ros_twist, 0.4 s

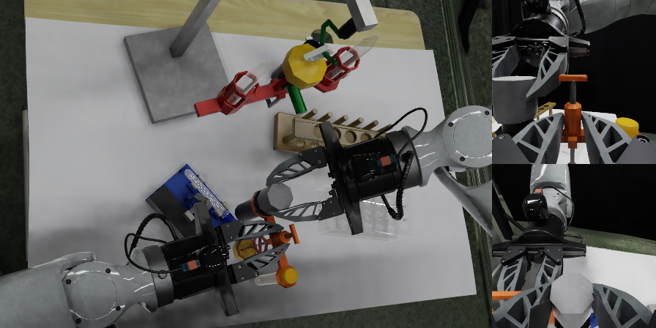R 277 -136 213, -17 85 -50, 98 19 0, 35. L 225 -143 184, 20 -98 6, -98 -20 0, 16. Camera 149 203 924, 22 -38 -90, -10 -93 37

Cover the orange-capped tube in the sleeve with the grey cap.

right_twist: {linear: {x: -0.001, y: -0.001, z: -0.007}, angular: {x: 0.00, y: 0.00, z: 0.00}}
right_gripper: {position: 0.000}
left_twist: {linear: {x: 0.000, y: 0.000, z: -0.001}, angular: {x: 0.00, y: 0.00, z: 0.00}}
left_gripper: {position: 0.000}
